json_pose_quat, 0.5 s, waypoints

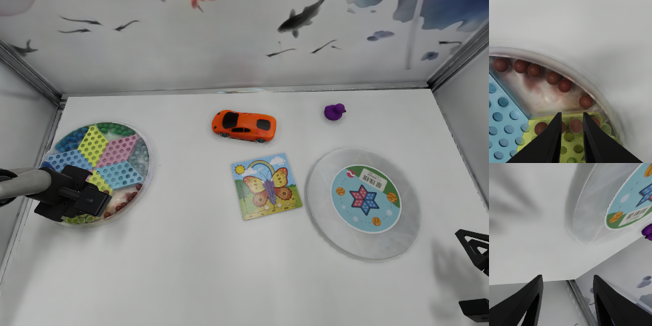R 377 -460 86, 69 7 -72, 39 80 46, 44. L 465 313 47, -8 -24 -97, -94 33 0, 18. Camera 350 -4 551, 39 -2 -92, -1 -100 1
{"right": {"position": [0.377, -0.460, 0.086], "rotation": [0.345, 0.279, 0.883, 0.150], "gripper": 0.044}, "left": {"position": [0.465, 0.313, 0.047], "rotation": [0.104, 0.575, -0.808, 0.073], "gripper": 0.018}}

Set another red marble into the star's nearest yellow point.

{"right": {"position": [0.377, -0.460, 0.085], "gripper": 0.045}, "left": {"position": [0.470, 0.304, 0.044], "rotation": [0.141, 0.571, -0.802, 0.101], "gripper": 0.017}}
